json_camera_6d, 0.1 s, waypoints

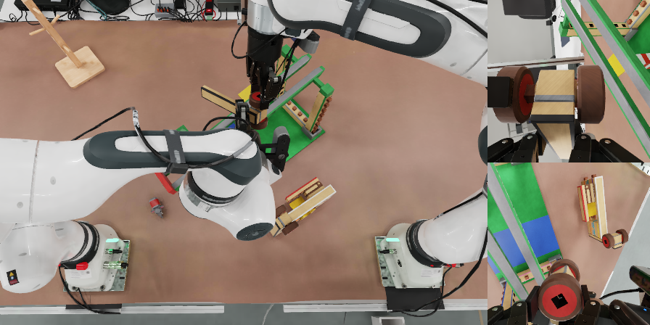R 39 -156 717, -4 69 72, 38 68 -63, 52. L -10 -138 753, -10 -73 68, -3 68 73, 32. Camera 1036, -1 -35 -94
{"right": {"position": [0.039, -0.156, 0.717], "rotation": [0.925, -0.243, 0.291, 0.377, 0.680, -0.629], "gripper": 0.052}, "left": {"position": [-0.010, -0.138, 0.753], "rotation": [0.995, -0.052, 0.084, -0.026, 0.683, 0.730], "gripper": 0.032}}

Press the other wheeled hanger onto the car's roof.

{"right": {"position": [0.039, -0.150, 0.722], "rotation": [0.923, -0.247, 0.294, 0.381, 0.678, -0.628], "gripper": 0.012}, "left": {"position": [-0.011, -0.138, 0.753], "rotation": [0.995, -0.052, 0.087, -0.028, 0.685, 0.728], "gripper": 0.000}}
